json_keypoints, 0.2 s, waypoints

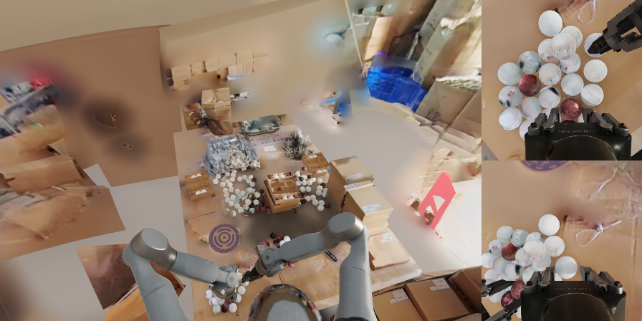R 340 41 28, 0 41 -91, 20 -89 -40, 41. L 265 134 28, 0 0 -100, -47 -88 0, 36. Camera -51 68 1310, 70 -4 -71, -8 -100 -2
{"right": {"points": [340.3, -8.2, 137.0, 334.2, 68.3, 39.8, 346.2, 13.4, 15.2]}, "left": {"points": [264.5, 134.3, 147.6, 251.5, 109.1, 27.7, 278.2, 158.7, 27.6]}}

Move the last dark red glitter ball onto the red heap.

{"right": {"points": [340.2, -13.5, 146.9, 334.0, 62.9, 49.7, 346.0, 8.4, 25.2]}, "left": {"points": [266.2, 133.0, 159.7, 255.8, 112.7, 39.7, 277.2, 152.5, 39.6]}}
